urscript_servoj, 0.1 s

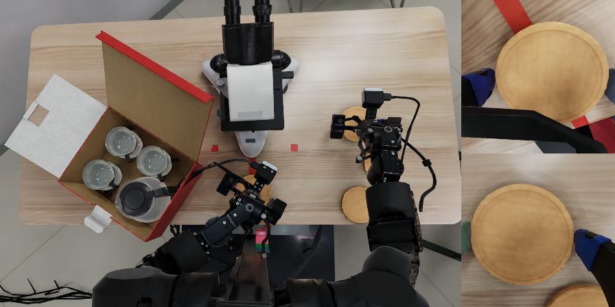R joints 26 26 -19 41 33 3 -31, 356 -276 20, 41 -3 -91, -6 -100 0, 93. L joints -6 -9 57 83 -8 28 63, 169 2 17, 22 -6 -97, -50 -87 -6, 100. Camera 143 -4 926, 14 7 -99, 1 -100 -7
servoj([0.4588, 0.4599, -0.3264, 0.7227, 0.5706, 0.0499, -0.5490]) # right
rq_move(18) # right
servoj([-0.1062, -0.1597, 0.9891, 1.4550, -0.1456, 0.4952, 1.0943]) # left
rq_move(1) # left

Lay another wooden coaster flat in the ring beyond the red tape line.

servoj([0.5266, 0.4238, -0.3281, 0.5655, 0.5570, 0.0651, -0.4716]) # right
rq_move(40) # right
servoj([-0.0804, -0.1657, 0.9596, 1.5763, -0.0828, 0.4833, 1.2014]) # left
rq_move(0) # left
